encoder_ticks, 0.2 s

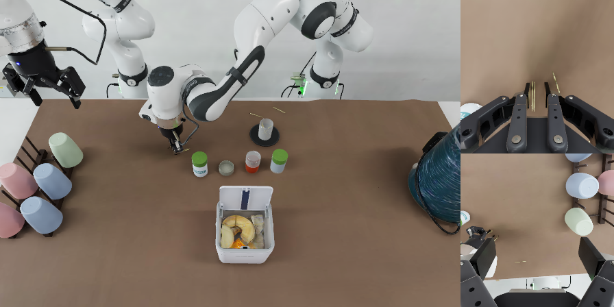R joints 3 -4 -4 -94 0 91 6, 541 -407 372, 1 0 -100, -9 -100 0, 88. L joints -49 42 -14 -80 7 121 7, 399 -194 19, -6 -1 -100, -92 -40 6, 24. Camera 1058 -30 889, -59 3 -81, 1 100 2
2081,2006,2005,980,2045,3089,2111,88,1495,2529,1894,1138,2125,3420,2126,24

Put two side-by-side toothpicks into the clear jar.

2081,2006,2005,980,2045,3089,2111,88,1473,2529,1913,1142,2156,3431,2096,25
